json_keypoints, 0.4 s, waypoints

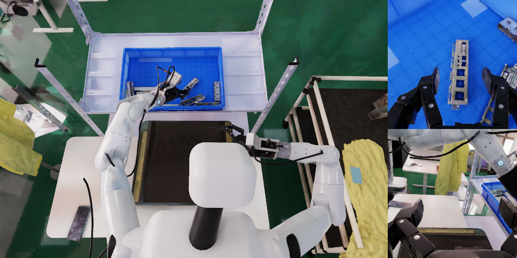R 368 -39 548, 14 99 -9, 98 -13 16, 94. L 736 82 388, 69 -44 -58, -59 -81 -9, 57. Camera 20 22 1414, 42 1 -91, 2 -100 0
{"right": {"points": [351.1, -157.5, 558.8, 312.2, -32.0, 538.3, 424.2, -46.4, 556.8]}, "left": {"points": [653.3, 134.0, 457.2, 713.3, 50.6, 384.3, 758.4, 112.5, 391.2]}}

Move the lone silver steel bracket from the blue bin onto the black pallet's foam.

{"left": {"points": [676.9, 116.2, 409.9, 737.0, 32.7, 337.2, 782.3, 94.6, 344.2]}}
